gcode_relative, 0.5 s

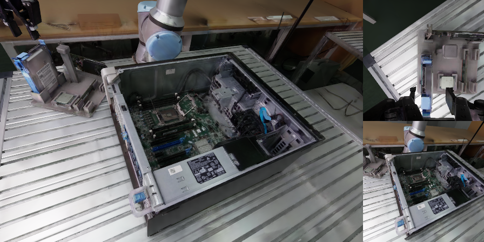R 81 -402 209, 0 1 -100, 55 83 1, 48. Camera 718 -260 499, -55 37 -75, 42 90 14

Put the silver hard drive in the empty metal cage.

G91 G1 X0.5 Y0.0 Z-0.4 A0.0 B0.0 C0.0 S48.3
